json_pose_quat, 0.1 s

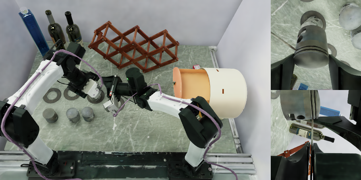R 344 95 206, 22 94 -28, -5 29 95, 2. L 326 173 185, 8 -35 -93, -82 51 -26, 57. Camera -150 -23 944, 52 -3 -85, 0 -100 4
{"right": {"position": [0.344, 0.095, 0.206], "rotation": [0.105, 0.044, 0.797, 0.593], "gripper": 0.002}, "left": {"position": [0.326, 0.173, 0.185], "rotation": [0.048, 0.460, -0.869, 0.177], "gripper": 0.057}}

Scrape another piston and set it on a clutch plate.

{"right": {"gripper": 0.000}, "left": {"position": [0.328, 0.173, 0.187], "rotation": [0.056, 0.499, -0.847, 0.175], "gripper": 0.016}}
